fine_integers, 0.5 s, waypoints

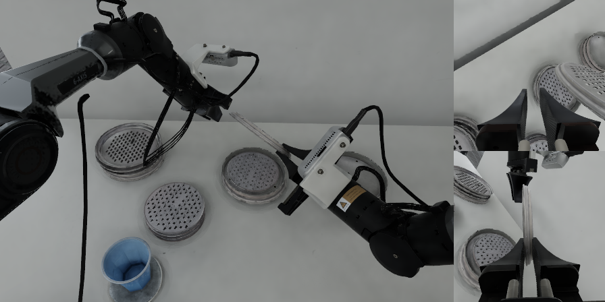R 364 -75 146, 85 52 -13, 46 -57 68, 12. L 479 67 144, 28 -48 -83, -59 -77 25, 16. Camera 23 48 496, 70 -3 -71, -1 -100 3
36404,-7526,14641,18040,13758,19728,1180,47941,6655,14377,25653,-7680,5898,1571

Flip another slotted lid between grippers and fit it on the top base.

36373,-7021,13041,9844,17854,14555,0,50427,3970,10609,25171,-11675,6405,1646
